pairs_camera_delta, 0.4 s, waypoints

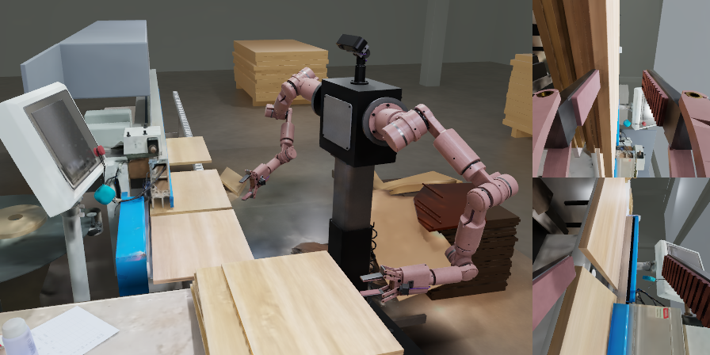R -107 61 2230, -53 45 -72, -10 -87 -48, 80. L 281 310 1444, -98 8 -20, 0 -94 -35, 43. Camera 923, 0 -94 -34

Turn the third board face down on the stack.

R: position x=+0 y=+0 z=+0 grip=+1 | L: position x=-20 y=-1 z=-7 rotation rx=-0.2 ry=-0.5 rz=+0.2 grip=+1
